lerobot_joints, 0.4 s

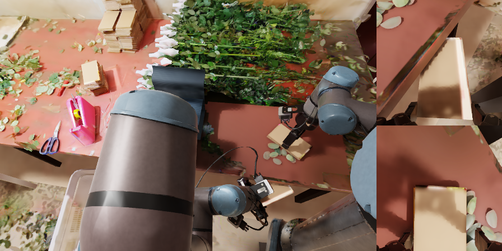R joints 74 -80 127 -123 -84 -64, 404 -253 17, -19 17 -97, -71 65 26, 87. L joints 1 -62 146 -200 -79 -202, 196 -128 -41, 20 -41 -89, -90 -45 0, 78. Camera 51 27 781, 47 14 -87, 9 -99 -11
{"right_j1.pos": 73.9, "right_j2.pos": -79.8, "right_j3.pos": 127.3, "right_j4.pos": -123.3, "right_j5.pos": -84.0, "right_j6.pos": -63.7, "right_grip.pos": 99, "left_j1.pos": 1.4, "left_j2.pos": -62.3, "left_j3.pos": 146.4, "left_j4.pos": -199.6, "left_j5.pos": -78.9, "left_j6.pos": -201.8, "left_grip.pos": 88}

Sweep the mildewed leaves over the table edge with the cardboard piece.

{"right_j1.pos": 75.9, "right_j2.pos": -82.5, "right_j3.pos": 130.5, "right_j4.pos": -124.2, "right_j5.pos": -83.5, "right_j6.pos": -61.8, "right_grip.pos": 100, "left_j1.pos": 1.4, "left_j2.pos": -62.3, "left_j3.pos": 146.4, "left_j4.pos": -199.6, "left_j5.pos": -78.9, "left_j6.pos": -201.8, "left_grip.pos": 42}
